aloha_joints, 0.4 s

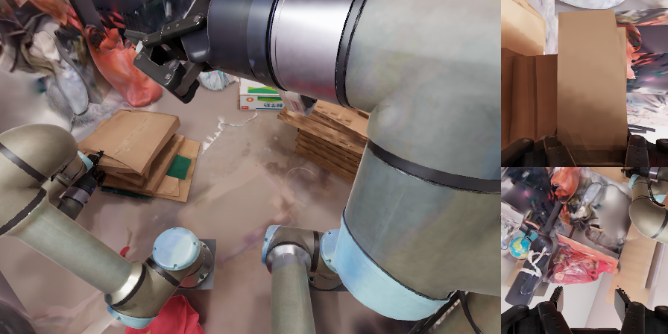R joints 83 -136 72 -84 -34 -48, 85 127 1027, 57 76 -30, -81 46 -35, 60. L joints 145 -51 110 -33 152 -66, 391 602 222, 97 -16 -20, 20 -2 98, 55. Camera -181 31 1202, 49 -1 -87, 1 -100 1
[2.535, -0.882, 1.915, -0.575, 2.654, -1.149, 0.63, 1.453, -2.382, 1.255, -1.458, -0.600, -0.846, 0.68]

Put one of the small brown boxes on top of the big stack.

[2.535, -0.911, 1.915, -0.546, 2.653, -1.151, 0.17, 1.453, -2.382, 1.255, -1.458, -0.600, -0.846, 0.69]
